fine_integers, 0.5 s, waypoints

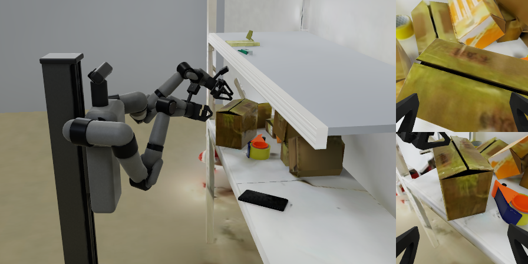R 402 248 215, 58 75 -33, 79 -62 -1, 90. L 533 511 213, 85 -9 -51, -10 -100 1, 89. Base. Camera 424 -1641 814, -2 94 -34, 100 2 0
40205,24770,21507,-19891,-9599,-14127,8951,53281,51128,21288,26838,-1251,15193,8938,0,0,0

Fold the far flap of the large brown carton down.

40207,24768,21509,-19900,-9582,-14132,8929,57083,50716,19758,27532,-314,14752,8938,16,-5,-31
